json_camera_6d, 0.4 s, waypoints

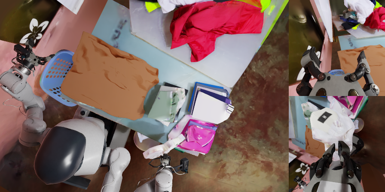R 124 342 1088, 16 -30 94, 2 95 31, 9. L -533 -267 1007, 57 -80 19, 80 59 9, 121. Camera 1419, 2 11 -99
{"right": {"position": [0.124, 0.342, 1.088], "rotation": [0.987, 0.034, -0.156, 0.016, 0.952, 0.306], "gripper": 0.009}, "left": {"position": [-0.533, -0.267, 1.007], "rotation": [0.189, -0.102, -0.977, 0.803, 0.589, 0.093], "gripper": 0.121}}

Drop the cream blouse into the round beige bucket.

{"right": {"position": [0.076, 0.428, 1.202], "rotation": [1.000, 0.026, -0.007, -0.023, 0.949, 0.313], "gripper": 0.000}, "left": {"position": [-0.533, -0.267, 1.007], "rotation": [0.189, -0.102, -0.977, 0.803, 0.589, 0.093], "gripper": 0.121}}
